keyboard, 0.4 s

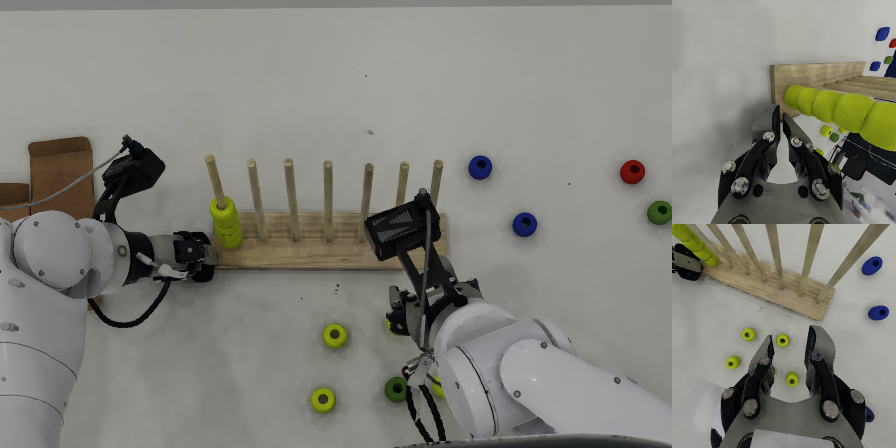R 85 947 279, -23 81 55, 92 1 38, 41. L -147 1034 344, 62 74 26, 77 -64 -1, 0. Camera 1052, 0 94 35, 100 0 0

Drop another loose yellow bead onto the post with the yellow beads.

R> d38 f32 s9
